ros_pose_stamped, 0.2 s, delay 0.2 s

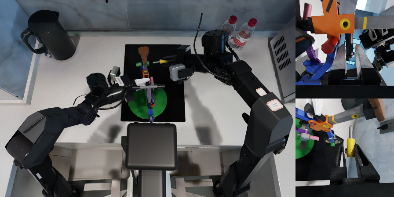R 419 -92 321, 37 81 -46, 67 11 74, 12. L 366 -16 264, 35 -93 -12, 19 -5 98, 12. Camera 74 -20 929, 32 0 -95, -4 -100 -1
right_pose: {position: {x: 0.4191, y: -0.0924, z: 0.3211}, orientation: {x: -0.419, y: -0.744, z: -0.520, w: 0.042}}
right_gripper: {position: 0.0123}
left_pose: {position: {x: 0.3663, y: -0.0164, z: 0.2641}, orientation: {x: 0.723, y: 0.192, z: 0.067, w: 0.660}}
left_gripper: {position: 0.0118}

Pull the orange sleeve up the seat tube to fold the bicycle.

right_pose: {position: {x: 0.4189, y: -0.0924, z: 0.3210}, orientation: {x: -0.419, y: -0.744, z: -0.520, w: 0.042}}
right_gripper: {position: 0.0000}
left_pose: {position: {x: 0.3720, y: -0.0137, z: 0.2976}, orientation: {x: 0.711, y: 0.181, z: 0.085, w: 0.674}}
left_gripper: {position: 0.0000}
